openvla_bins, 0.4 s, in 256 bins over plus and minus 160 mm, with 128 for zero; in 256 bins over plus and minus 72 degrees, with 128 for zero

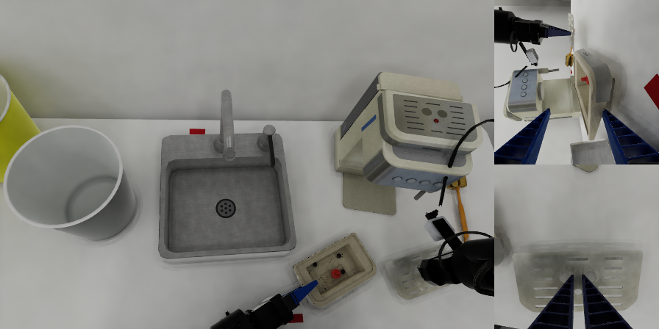R 421 247 790, -13 25 96, 95 -24 20, 13. L 135 273 734, 86 -33 40, -21 47 86, 72. Camera 827, 9 -41 -91

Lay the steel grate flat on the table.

126 137 148 128 128 128 0 132 126 129 128 128 128 177
